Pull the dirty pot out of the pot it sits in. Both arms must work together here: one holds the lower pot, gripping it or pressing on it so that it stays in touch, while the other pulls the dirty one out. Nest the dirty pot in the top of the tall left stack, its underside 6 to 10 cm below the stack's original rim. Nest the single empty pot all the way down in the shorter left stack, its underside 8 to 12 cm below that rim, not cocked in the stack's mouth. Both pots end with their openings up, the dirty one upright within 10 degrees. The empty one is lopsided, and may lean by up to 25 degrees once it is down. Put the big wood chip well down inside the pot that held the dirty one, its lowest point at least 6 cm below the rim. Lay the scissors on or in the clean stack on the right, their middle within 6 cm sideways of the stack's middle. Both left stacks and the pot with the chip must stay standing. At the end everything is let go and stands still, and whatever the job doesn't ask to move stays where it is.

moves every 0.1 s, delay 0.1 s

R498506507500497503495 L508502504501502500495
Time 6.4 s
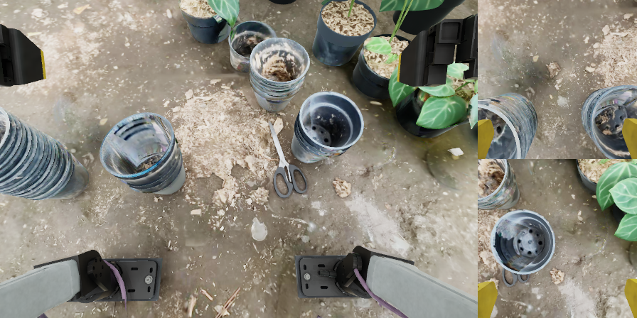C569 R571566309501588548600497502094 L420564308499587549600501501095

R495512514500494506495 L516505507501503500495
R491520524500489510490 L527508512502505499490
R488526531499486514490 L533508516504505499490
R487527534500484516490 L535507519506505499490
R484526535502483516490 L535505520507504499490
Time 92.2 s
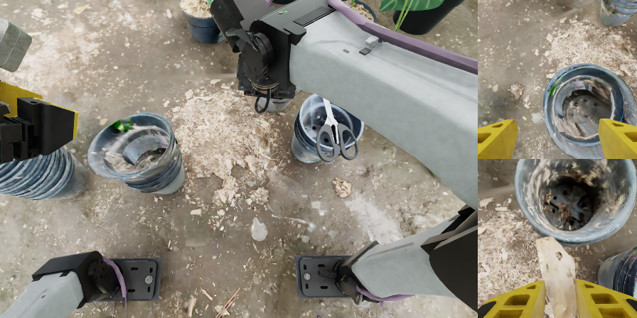C569 R518597335510584553599495490021 L439568295526575561591501459060

R506498532485478502500
R507508532484479501500
R508512532485481502500
R507512533487482503500
R508513533488482504500
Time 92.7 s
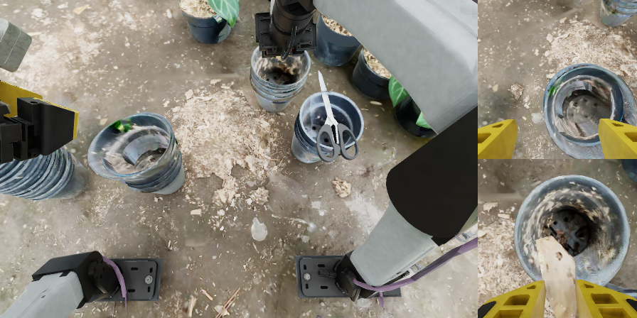C569 R523596350503590543600494507021 L439568295526575561591501459060

R508514532488482504500
R505525524488483504500
R502534515487485504500
R497545502488488504500
R494548500490492504500
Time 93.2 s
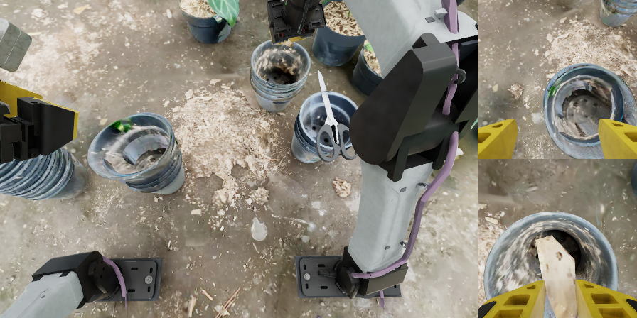C569 R528604363498595531597495523021 L439568295526575561591501459060

R493550500493495504500
R493551504496497505500
R493551506497497505500
R493548507498498505500
R493540508499498505500
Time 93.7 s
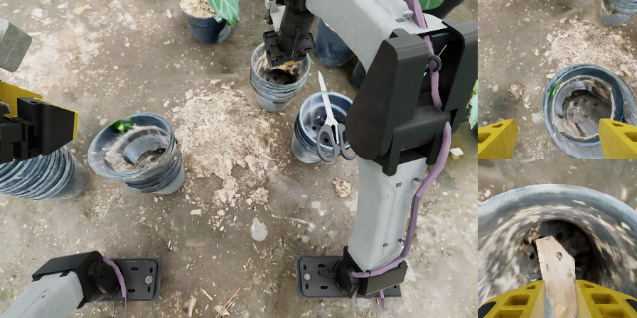C569 R528620361498597525596495526021 L439568295526575561591501459060

R494534507500498506500
R494524505500498506500
R494517504499498505500
R495511503499499505500
R495510502498499505500
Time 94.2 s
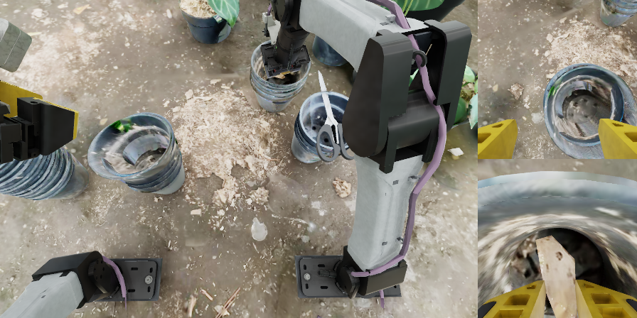C569 R527627362498597526596495527021 L439568295526575561591501459060

R495510501498499505514
R496511501498499505509
R497509500498499504500
R499507500498499503500
R500504499
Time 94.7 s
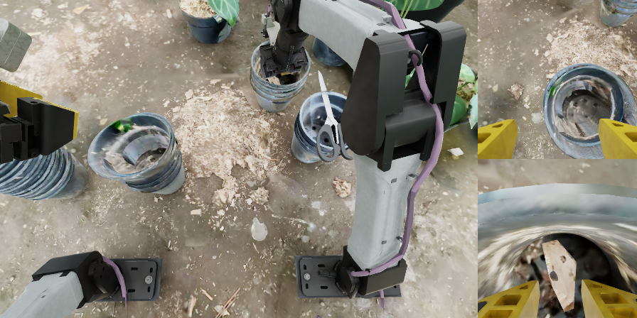C569 R526629363494597525596499527030 L439568295526575561591501459060

hold
hold
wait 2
R500490500
R500480499
R500467499501500500500
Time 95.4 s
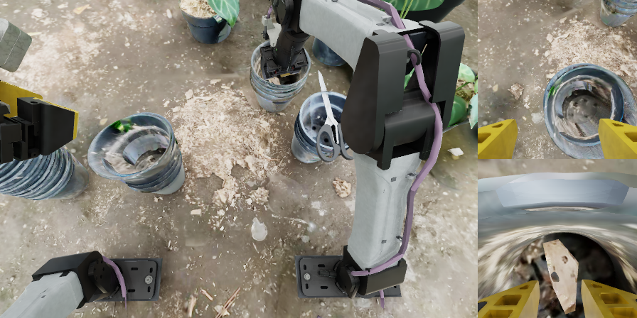C569 R526630362493597523596501528030 L439568295526575561591501459060

R500457500
R500451498503500500500
R501448497
R502446494503500500500
R502444493503500500500
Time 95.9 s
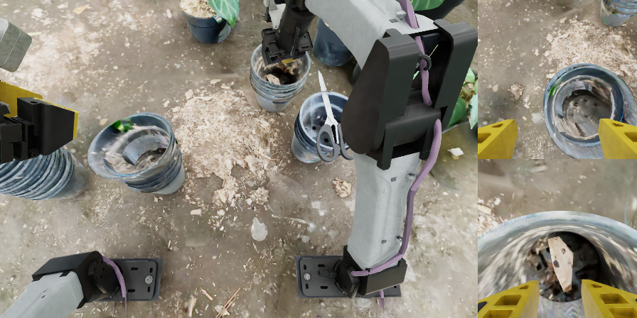C569 R526615364492596526596500528030 L439568295526575561591501459060

R503446489503500500500
R504446486
R506453476
R508455468
R510463463
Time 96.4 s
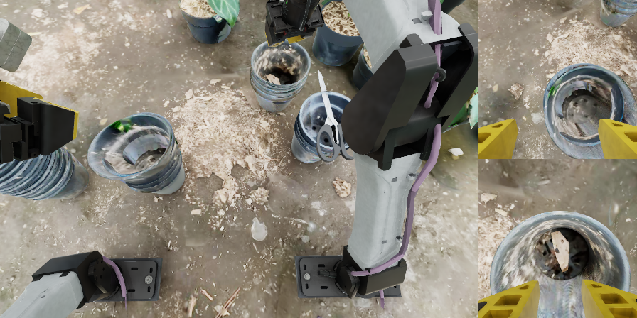C569 R526601361492596527596500528030 L439568295526575561591501459060

R509465465
R507468472503501500500
R505475480503501500500
R505480483
R504482485
